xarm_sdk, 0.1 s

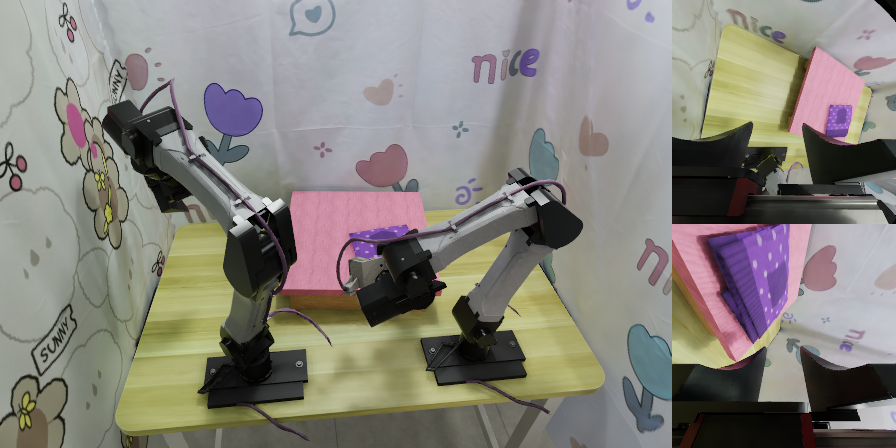R 130 -115 181, 90 -5 -43, 43 5 90, 53. L 218 312 303, 68 -16 -72, 15 -93 35, 80. Camera -524 125 841, 76 -8 -65, -11 -99 0
right.set_servo_cartesian([130.3, -115.3, 180.6, 115.3, 3.8, 88.9])
right.set_gripper_position(517)
left.set_servo_cartesian([218.2, 312.3, 303.2, 154.1, -37.2, 25.7])
left.set_gripper_position(777)

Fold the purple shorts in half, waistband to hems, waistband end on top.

right.set_servo_cartesian([140.4, -109.0, 206.5, 123.2, -8.1, 77.8])
right.set_gripper_position(846)
left.set_gripper_position(786)
